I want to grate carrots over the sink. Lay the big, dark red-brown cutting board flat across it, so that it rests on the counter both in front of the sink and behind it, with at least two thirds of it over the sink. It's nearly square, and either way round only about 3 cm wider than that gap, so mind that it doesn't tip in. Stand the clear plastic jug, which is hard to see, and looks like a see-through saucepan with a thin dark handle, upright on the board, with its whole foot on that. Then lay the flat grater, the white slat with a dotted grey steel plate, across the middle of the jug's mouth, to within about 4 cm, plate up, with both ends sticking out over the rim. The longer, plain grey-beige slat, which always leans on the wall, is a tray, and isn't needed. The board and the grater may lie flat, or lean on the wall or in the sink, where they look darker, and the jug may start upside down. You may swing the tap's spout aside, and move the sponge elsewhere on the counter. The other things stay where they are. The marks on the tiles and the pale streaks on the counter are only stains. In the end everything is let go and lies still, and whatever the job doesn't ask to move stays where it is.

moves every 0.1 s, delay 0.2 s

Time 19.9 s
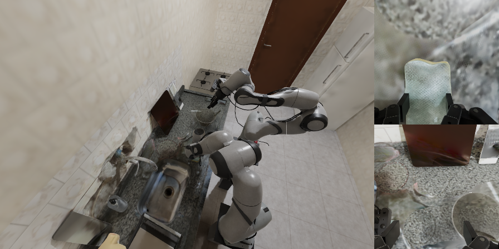C551 R545692456453587515534502594089e682649393 L525787397501600501595499469052e554639318

R477519526506493495500 L497500501499499501520
R474520528506492494500 L497497501499499501510
R471518530507492494500 L498495500
R468517535508491494500 L499495498
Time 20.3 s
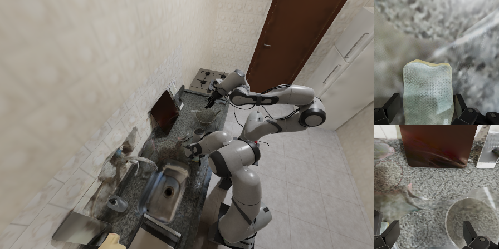C551 R540697462454587517529496596089e677643396 L525788397501600500595500470079e554640319

R472513529506492495500 L500496497
R471515531506492494500 L500496497
R469515533507491494500 L500497497
R466517536508490493500 L500496498
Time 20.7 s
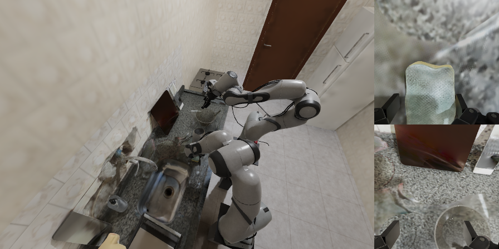C551 R533703469457588520522489597089e667634401 L524788398500600500596500471080e554640319

R471514530506492494500 L500497498
R470516531507492494500 L499488498
R468516534507491495500 L499481498
R466518537508490494500 L499474499
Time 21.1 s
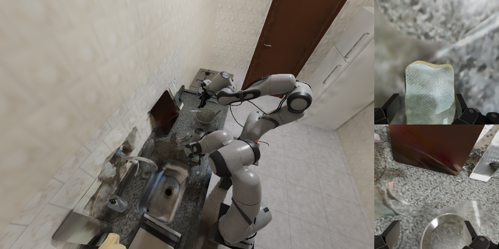C551 R526709477460589522514482597089e655627408 L524788397500600499596500471080e554639319

R472515531507492495500 L499478499
R470516532507492495495 L496479501502500502500
R468516534508491495495 L492481503502500503500
R465518537509490494500 L489482504502500504500
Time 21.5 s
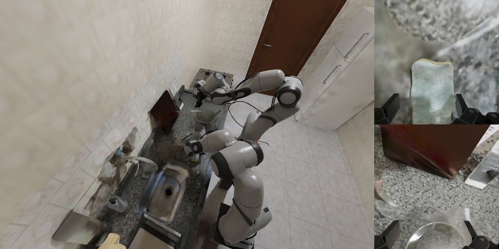C551 R519714485462589525506475597088e643623413 L524781398500600500596500471080e555637316

R471515531507492495500 L492487502501500503500
R469516532507492495500 L487489506502501505500
R468517534508492495500 L482490511503501507500
R465518538509491494500 L477490516504501508500
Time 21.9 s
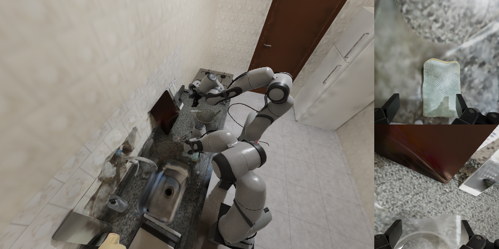C551 R513719492464589528498470595083e632621418 L521776399496600501596504471080e556635313

R471515532508492495500 L481493515504500506500
R469516533508492495500 L479494518504501507500
R467517535509491495500 L476495521505501508500
R465518538509490494500 L472495524506501510500
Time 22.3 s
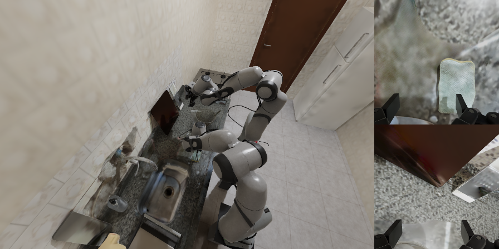C551 R505725500467589531489464592083e618622423 L515772402489599503595512470080e557635313

R470515532508492495500 L478499521505501508500
R469516534508492495500 L477501523505501508500
R468517536509490495500 L474501526505501509500
R467517538509489495500 L470501529506502510500
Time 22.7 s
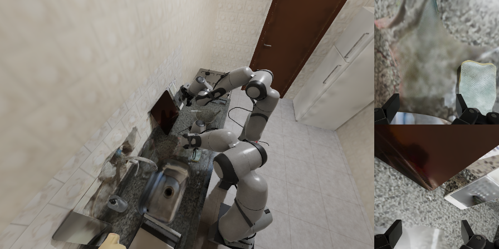C551 R498730508469589534480459589083e606624427 L507768405480598506593521470080e557635313

R469519539510487495500 L466500532507502511500
R471519539510485495500 L463499534507502512500
R476515534508486496500 L468501530506502510500
R480513529507484497500 L467501532506502510500
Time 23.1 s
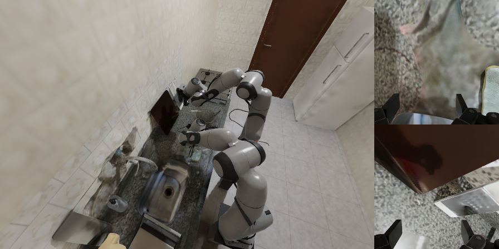C551 R490736516469587538468453583083e596628432 L498765411469595510590533471080e557636316

R482510525507482498500 L466500534506502511500
R485507520506483498500 L470501531506502510500
R487507520506482498500 L468501532506502511500
R487508520505481498500 L466501533506503512500
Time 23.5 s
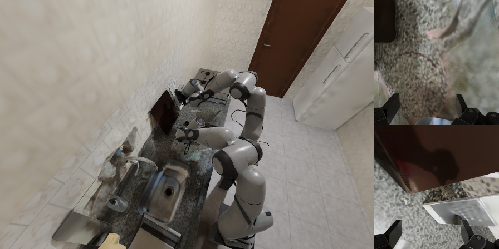C551 R486741523467586539454449573083e589632436 L488761417458590515585544472080e557639319

R488506518505483499500 L470502531506503510500
R488507519505483499500 L468502532506503511500
R487508519506481499500 L466501534506503512500
R487507517505483499500 L470502531506503510500
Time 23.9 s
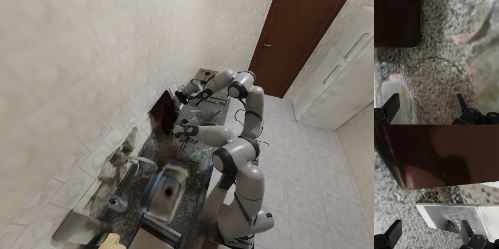C551 R485744527463585537440448561083e588634442 L478758423448583519579555473080e558643324

R487507516505484501500 L468502533506503511500
R486506515505484503500 L466502534506504512500
R487505512504486504500 L470503531505504510500
R488504509504488507500 L469503533505504511500
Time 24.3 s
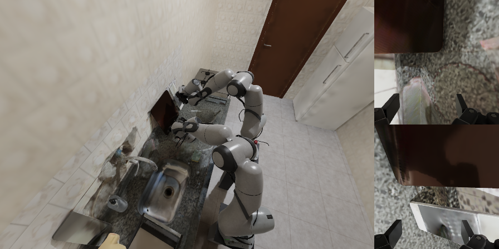C551 R484746531459584535431447549083e588636447 L469755429440577522573564476080e558647328

R488502507504489510500 L467503534505504511500
R489501504504491510500 L470504531505504510500
R492502502503492510500 L472506530505504510500
R494502499503493510500 L476507528504504509500
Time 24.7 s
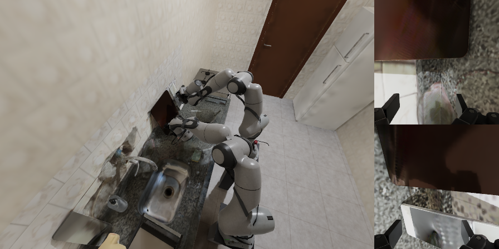C551 R481748533451581532428442537083e590639454 L459751435432568526565573478080e559653334

R494500497502494509500 L479508525504504508500
R495500498502496508500 L483509523503504506500
R496499498502496507500 L485510520503504505500
R496499498502497506500 L488511517502504504500
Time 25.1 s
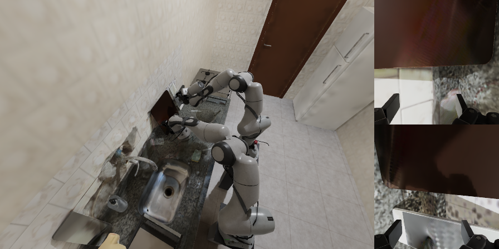C551 R479749533441575529431434530083e595642462 L450748441425559529556581481080e559660339

R497498498502497504500 L492513513501504502500
R496499497503495508500 L496514511501503501500
R494499494504492513500 L498515508501503500500
R496501496504493512500 L499515506501503499500
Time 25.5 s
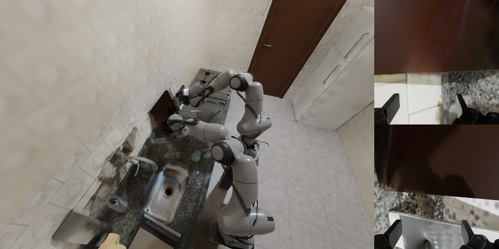C551 R478749532436572529434430528083e598645466 L447747444422555530552583482080e558664341

R496503497504492514500 L500515505500503499500
R494502496504492516500 L500515505500503499500
R492499495503493514500 L499514504
R494499498502495510500 L498510503
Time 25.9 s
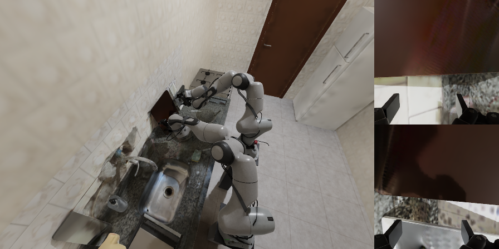C551 R478750531427563526440423521083e604650474 L447747445422555531552584482080e558665342

R495497499501497506500 L498505502
R494494500501498503500 L498500501
R494492500502499502500 L499498501
R495492501 L500498500
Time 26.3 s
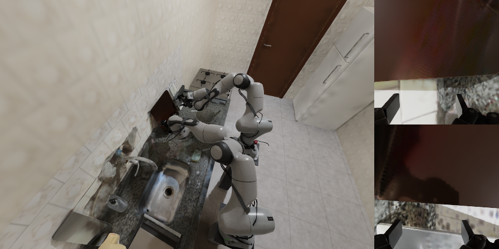C551 R477752530421557523446418519083e609657481 L447751446423555532552583481080e558668343

R497494502
R499498502
R500499502 L502500499
L502500499
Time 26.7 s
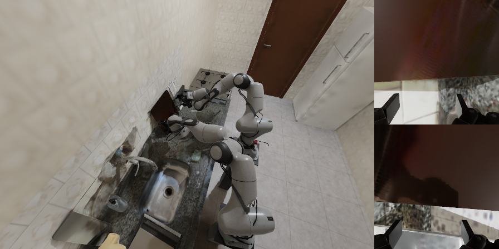C551 R476750529420555523447417517083e609658481 L446750446423555533551584481080e557668343

L502500499
L502500499
L501500499
L501500498
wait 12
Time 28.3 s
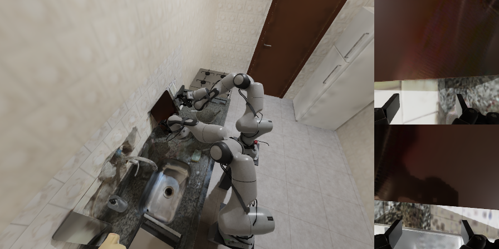C551 R476750530420555523447417517084e609658481 L446750446423555533552583481080e557668343

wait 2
R489505504 L489506505
R481509507 L481510509500501500500
R477510508 L477511511
R474511508 L473511514
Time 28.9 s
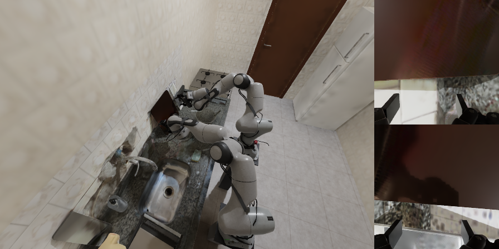C551 R476750530420555523447417517084e608658482 L446751446424556532553583481080e556668343

R476510508 L474512516
R480508508 L478511517
R483508508 L481511517500501503500
R485507507 L483510517500501503500
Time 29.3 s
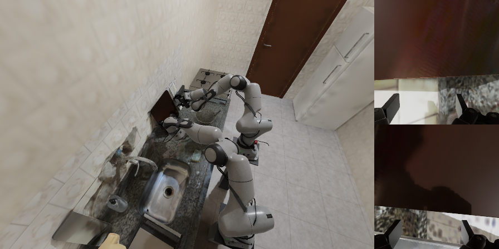C551 R469752532419554524448416516084e604662483 L440753446425557533554582482080e551670342

R486507506 L485510516500501503500
R489506505 L487509514500501503500
R489506504 L487509513
R490506504 L487509513
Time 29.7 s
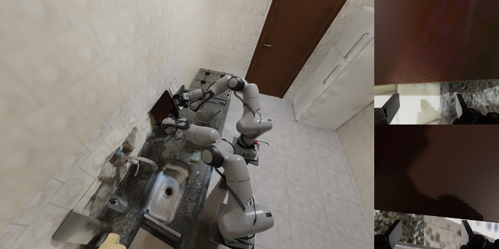C551 R466754533419554524449416515084e601665483 L437754448425557533554582482080e548673342

R489506505 L487509513
R490505504 L488509513
R492504503 L490508511
R495504502 L492507510
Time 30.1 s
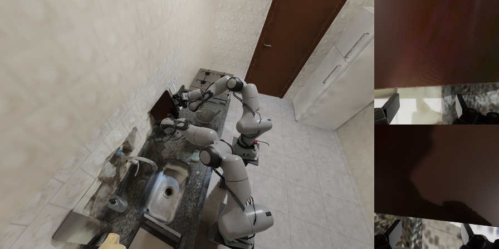C551 R464755534419554524449416515084e599666484 L435755449424557533554582482080e545676342

R496503502 L494507509
R497503502 L495506509
R498502502 L495507509
R498501501 L496505509
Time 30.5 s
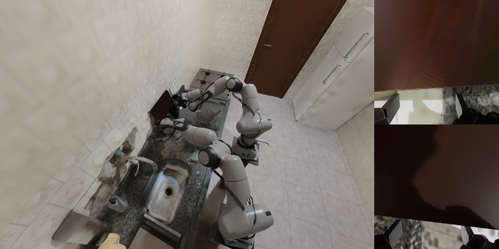C551 R463755534419554524448416516084e598667484 L434755449424556533554582482080e544677343

L497502508
L498499506
L499496503
L499496501
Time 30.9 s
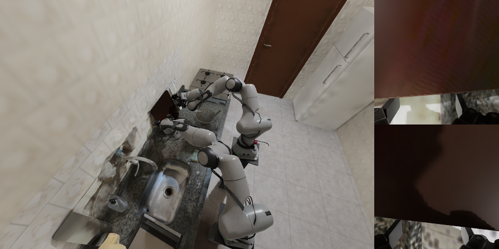C551 R462756535420555523448417517084e597667483 L433758451424556533553583481080e543680343

L500497499
L500498498
L500500498
L501500498
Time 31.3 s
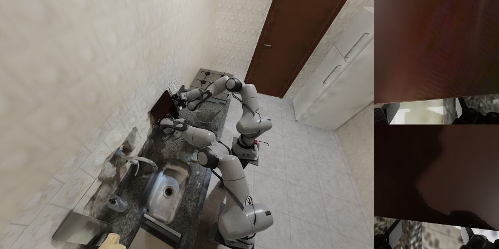C551 R462756535420555523447417517084e597667483 L432757452424555534552583482080e543681343

L501500498
L501500498
L501500498
L501500498
L501500498
L502500498
L502500498
L502500498
L502500499
L502499499
L502499500
L501499499
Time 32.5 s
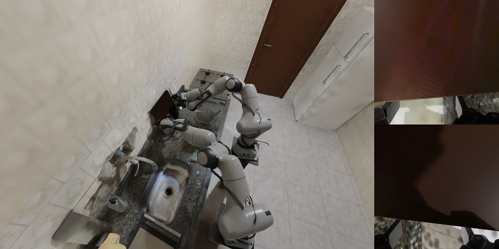C551 R462756535420555523447417517084e597667483 L432757452423555533552583481080e543681343

L501499499
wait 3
R500499498 L501499502
R500500496 L502500504
R499500495 L502500505
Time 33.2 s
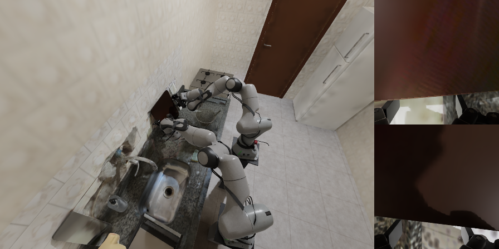C551 R462756535420555523447417517084e597667483 L433757451423555533552583481080e543681343

R499500493 L502500506
R498500492 L502500506
R498500492 L502500506
R498500493 L502500507
R499500493 L502500507500501500500
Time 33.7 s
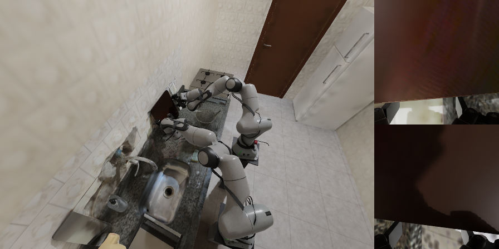C551 R461756534420555523447417517084e597667483 L433757452424555533552583481080e544681343

R499501493 L501499507
R498501492 L501499508
R497501490500499500500 L502499509501501500500
R496501488 L503499510
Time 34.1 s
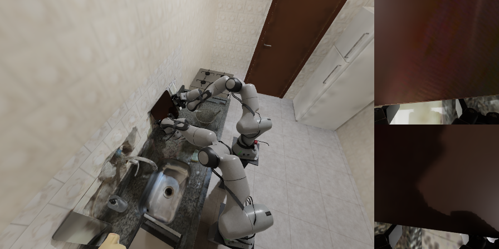C551 R461756533420556523447417517084e596666483 L434757453424555534552583481080e544681344

R493502482499498501500 L506498515502503500500
R490502477499497501500 L509496520502504500500
R487503469498496501500 L514495526503505499500
R483504462498495501500 L519493532504506499500
R480505455497494501500 L523492538506507499500
R477505448496493501500 L528491544507509498500
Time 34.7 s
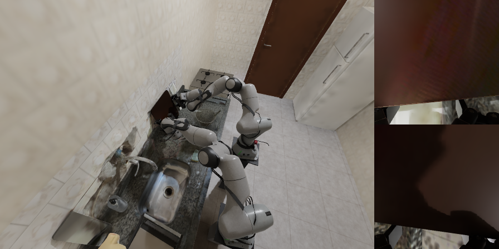C551 R461756533420556523447417517084e596666482 L435757453424555534552583480080e544680344

R474505443496492501500 L531489548507509498500
R472505439496491501500 L534487552508510498500
R473501438496491501500 L536484552508511499500
R473498437496491502500 L537480553509511499500
R478492435496491502500 L542474551509511499500
R478492435496491502500 L542474551509511499500
R482486434496491502500 L546468550509511499500
R482488433496491502500 L546470549508511499500
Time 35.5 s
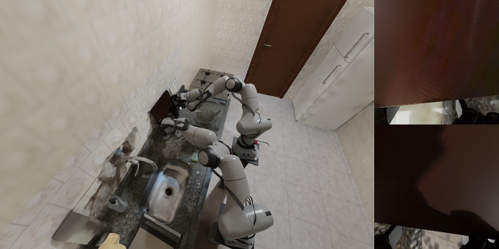C551 R461756533420556523447417517084e596666482 L435757453424555534552583480080e544680344

R481492432496491502500 L545472548508511499500
R478495432495491502500 L543475548508511499500
R476498432495490502500 L541477547508511499500
R475499432495490502500 L540478548508511499500
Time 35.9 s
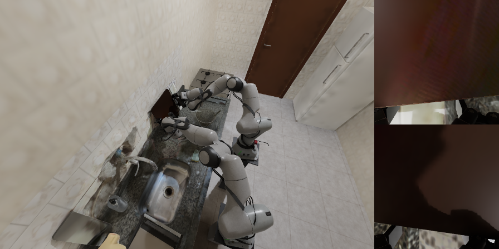C551 R463752533421556524447417516084e597663481 L436754454424555535552583481080e545679343

R475499433495490502500 L540478548508511500500
R475499433495491502500 L540478549508511500500
R480492432495491503500 L546471548508511500500
R480492432495491503500 L545471548508511500500
R480493432495490503500 L545472548508511500500
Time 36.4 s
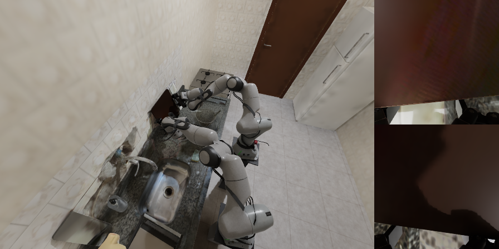C551 R463752533421556524446417516084e598663481 L436754453424555534552583481080e546678343

R478495432496490502500 L543475548508511499500
R476497432496490502500 L541477548508511499500
R475498432496490502500 L540478548508511499500
R475498433496490502500 L540478549508511500500
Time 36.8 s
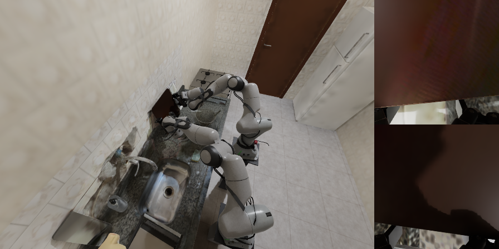C551 R464751533421556524447417517084e599662481 L437752453424555534552583481080e547676343

R474498433496490502500 L540478549508511500500
R474498434496490503500 L540478549508511500500
R474498434496490503500 L540478549508511500500
R479491432496490503500 L545471548508511500500
R479491432496490503500 L545471548508511500500
R479492432496490503500 L545472548508511500500
R477494433496490502500 L544475548509511499500
